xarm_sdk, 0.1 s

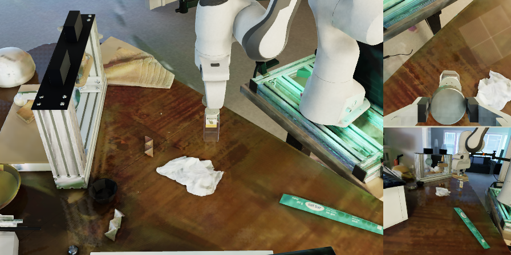R 351 -101 146, 0 0 -100, 48 87 0, 43. Camera 883 637 855, -40 -63 -67, -84 54 0
arm.set_servo_cartesian([351.1, -100.9, 146.3, -179.9, 0.1, 151.0])
arm.set_gripper_position(468)

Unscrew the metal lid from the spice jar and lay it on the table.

arm.set_servo_cartesian([367.1, -129.6, 142.9, -179.8, -0.1, 150.9])
arm.set_gripper_position(452)
